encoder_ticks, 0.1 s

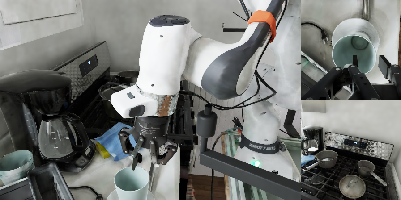R joints 39 -13 7 -146 -8 138 -36, 331 321 172, 16 0 -99, -99 1 -16, 39. Camera 215 723 543, 22 -88 -42, -97 -24 0
2496,1897,2130,389,1960,3619,1634,39

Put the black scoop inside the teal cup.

2501,1889,2122,392,1990,3593,1597,40
